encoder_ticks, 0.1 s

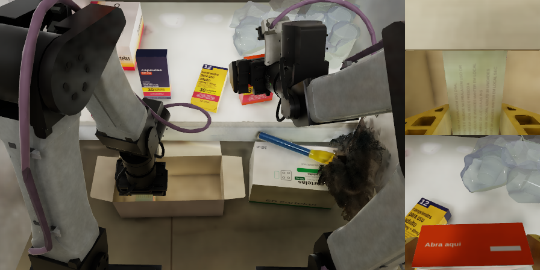R joints 9 90 34 26 -4 -2, 406 -104 244, 84 21 -51, 23 -97 -1, 90. L joints -14 111 30 -7 -5 -17, 221 140 52, 7 8 -99, 5 -100 -8, 38. Camera -89 3 711, 57 2 -82, 2 -100 -1
2151,3077,2432,2345,2001,2029,90,1886,3306,2393,1967,1986,1855,38

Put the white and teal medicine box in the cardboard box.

2151,3077,2432,2345,2001,2029,85,1887,3308,2397,1960,1989,1860,49
